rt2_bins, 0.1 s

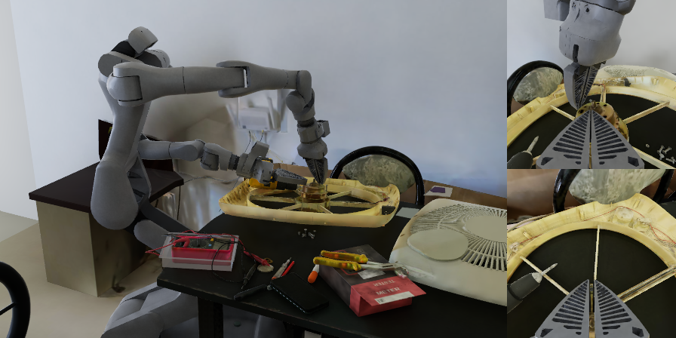R 585 154 116, 24 22 -94, 83 -55 8, 5. L 521 121 123, 97 1 -25, 1 -100 0, 0. Camera 549 -1764 855, -10 93 -34, 99 11 0

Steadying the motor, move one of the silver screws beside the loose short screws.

0 128 129 134 128 128 128 255 128 128 128 128 128 128 255
